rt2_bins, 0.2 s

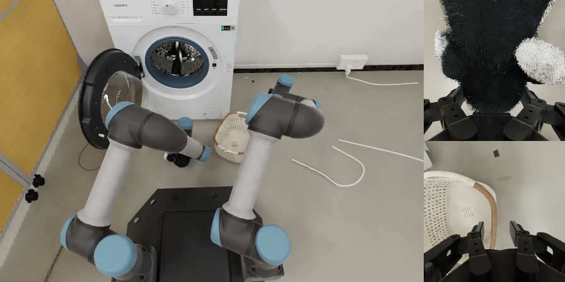R 727 -404 237, -4 19 -98, -38 -91 -16, 38. L 584 80 93, -12 15 -98, 14 -98 -17, 78. Camera -182 -39 1388, 56 -4 -83, -6 -100 0

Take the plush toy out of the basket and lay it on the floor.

0 128 128 128 128 128 128 141 136 130 129 128 128 128 142
